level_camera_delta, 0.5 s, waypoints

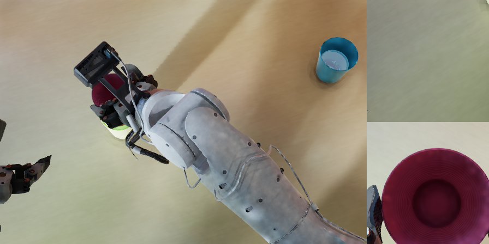R -128 867 385, -57 64 51, 67 0 74, 83. L -284 863 272, 18 64 74, 97 0 -24, 102. Camera 1037, 0 94 35, 100 0 0

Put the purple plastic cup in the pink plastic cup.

R502506500500500499519 L500501499500500499501
